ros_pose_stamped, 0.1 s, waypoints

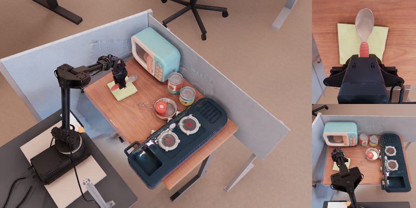R 317 130 49, 0 0 -100, -2 -100 0, 21. Camera -10 -542 1068, 33 41 -85, 79 -62 0
pose: {position: {x: 0.3166, y: 0.1301, z: 0.0486}, orientation: {x: -1.000, y: 0.008, z: -0.002, w: 0.001}}
gripper: {position: 0.0206}

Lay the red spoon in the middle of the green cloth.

pose: {position: {x: 0.3102, y: 0.1355, z: 0.0316}, orientation: {x: -0.999, y: -0.035, z: -0.004, w: 0.004}}
gripper: {position: 0.0000}
